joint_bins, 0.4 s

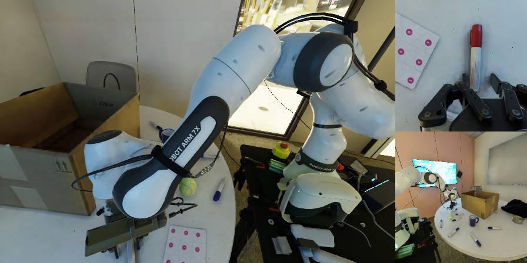R joints 21 55 7 -86 13 137 72, 594 347 12, -15 21 -97, 85 53 -1, 52. Camera 445 532 553, 4 -85 -53, -98 -13 14

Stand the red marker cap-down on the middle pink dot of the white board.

129 128 127 127 129 128 128 151
